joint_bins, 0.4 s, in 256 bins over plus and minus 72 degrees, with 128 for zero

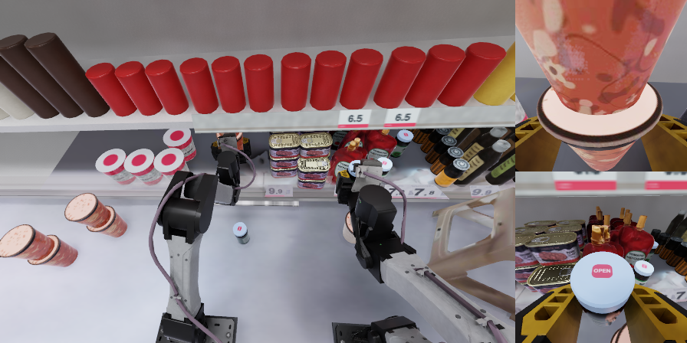R joints 13 71 28 28 18 4, 380 -197 163, 96 -10 -25, -10 -99 1, 42. L joints -8 135 69 63 -15 -1, 594 189 69, 99 13 -5, 13 -99 0, 86. Camera 26 9 700, 56 10 -82, 5 -100 -8

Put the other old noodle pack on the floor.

155 159 125 152 158 141 98 128 121 127 122 128 128 192
